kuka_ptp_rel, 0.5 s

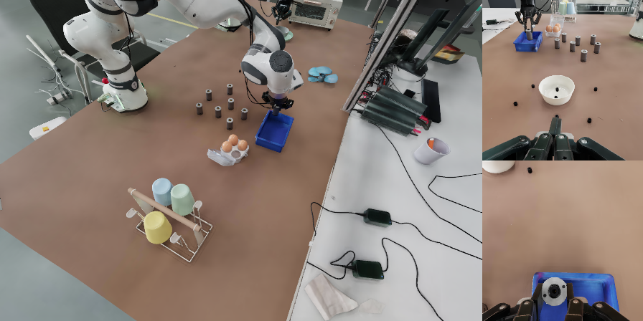R joints -6 40 20 -94 23 133 -101, 669 -299 109, -3 49 -87, 100 8 1, 30. L joints -42 -2 38 -149 -79 121 143, 420 308 200, 8 -86 -50, -100 -9 0, 0. Camera 832 -1083 769, -21 54 -82, 89 45 6

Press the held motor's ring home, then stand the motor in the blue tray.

R: PTP_REL {A1 0.45, A2 3.64, A3 -0.17, A4 0.88, A5 -0.07, A6 2.50, A7 -1.20}
R: GRIP(0.1)
L: PTP_REL {A1 0.00, A2 0.00, A3 0.00, A4 0.05, A5 0.00, A6 0.00, A7 -0.03}
L: GRIP(0.4)
